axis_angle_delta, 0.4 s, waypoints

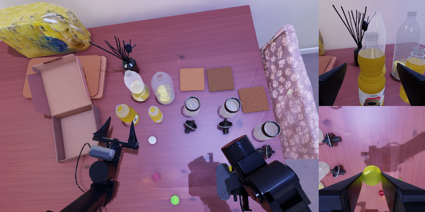R 268 -149 217, 4 3 -100, -100 1 -4, 31. L 427 223 143, 98 -20 1, -20 -98 0, 85. Camera 298 -5 851, 25 12 -96, 1 -99 -12

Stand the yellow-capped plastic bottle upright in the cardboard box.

right position: 0.0 0.0 0.0; rotation: 0.86 0.47 0.20 0.1; gripper: 0.0
left position: 4.6 -0.9 -0.3; rotation: 0.17 0.98 -0.04 0.6; gripper: 8.5
